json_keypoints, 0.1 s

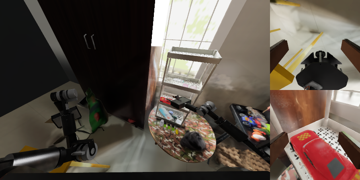R 765 -351 347, 86 38 -34, 40 -92 0, 72. L 474 469 335, -10 1 -99, 66 -75 -8, 74. Base. Camera 131 0 966, 78 1 -63, 0 -100 -2
{"right": {"points": [662.0, -395.8, 388.0, 747.1, -308.6, 347.0, 783.7, -392.9, 346.7]}, "left": {"points": [486.4, 468.0, 454.6, 505.3, 434.3, 331.6, 443.3, 504.6, 338.8]}, "base": [0.0, 0.0, 0.000]}

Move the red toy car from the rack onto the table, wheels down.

{"right": {"points": [676.1, -399.3, 374.9, 753.1, -304.7, 334.2, 797.2, -385.8, 333.7]}, "left": {"points": [486.5, 467.9, 454.6, 505.4, 434.3, 331.6, 443.3, 504.5, 338.8]}}
